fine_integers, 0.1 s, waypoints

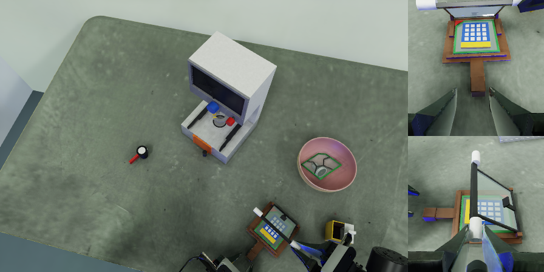R 255 -186 71, 36 73 -58, 86 -50 -8, 12. L 197 -75 37, 70 -40 -60, -52 -86 -4, 33. Camera 159 7 787, 40 10 -91, 24 -97 -1
25492,-18576,7141,-21112,-11658,-10195,1180,19736,-7541,3665,25317,-7322,12885,3292

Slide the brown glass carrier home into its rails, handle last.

23676,-17478,4141,-21035,-11727,-10344,616,20073,-8076,4865,24250,-6555,14270,3174
